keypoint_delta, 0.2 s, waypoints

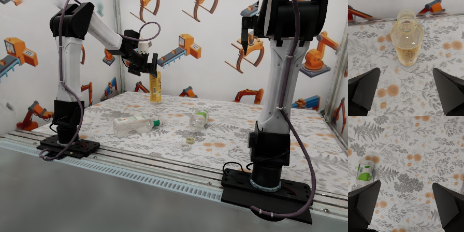R 306 53 828, 14 68 72, 98 0 -18, 94. L -135 188 1145, 38 42 82, 91 -1 -42, 96. Camera 358, 0 34 94, 100 0 0

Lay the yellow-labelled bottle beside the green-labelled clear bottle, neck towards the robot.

R500501502505503498496502499 L501499500499502501498501501
